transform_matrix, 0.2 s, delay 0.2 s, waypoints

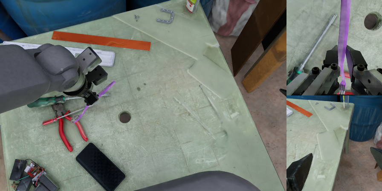R 294 -453 243, 75 30 -60, 38 -93 2, 88. L 428 85 105, 10 -15 -98, -89 -46 -2, 13. Camera 103 8 916, 34 -8 -94, -24 -97 0
right matrix: 0.547 0.379 0.747 0.294 0.237 -0.925 0.296 -0.453 0.803 0.015 -0.596 0.243; gripper: 0.088
left matrix: 0.449 -0.888 0.103 0.428 -0.875 -0.460 -0.151 0.085 0.182 -0.022 -0.983 0.105; gripper: 0.013

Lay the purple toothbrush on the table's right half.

left matrix: -0.078 -0.993 0.083 0.406 -0.972 0.057 -0.230 -0.002 0.224 -0.099 -0.970 0.105; gripper: 0.000
